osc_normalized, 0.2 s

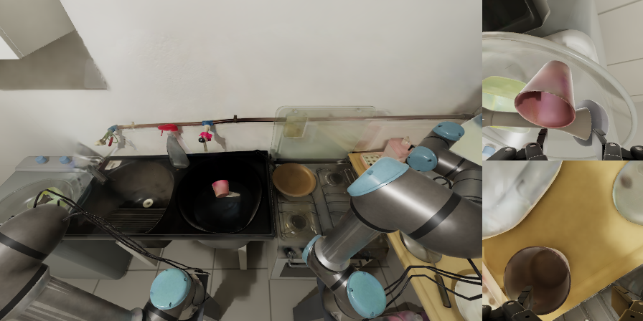R 450 -635 220, 8 -8 -99, -84 53 -11, 87. L 202 1108 139, 37 57 -74, -91 36 -18, 54. Camera -106 58 970, 66 4 -75, 3 -100 -2

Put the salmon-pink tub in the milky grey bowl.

[0.000, 0.000, 0.000, 0.000, 0.000, 0.000, -1.00, 0.003, -0.003, 0.002, 0.000, 0.000, 0.000, -0.22]
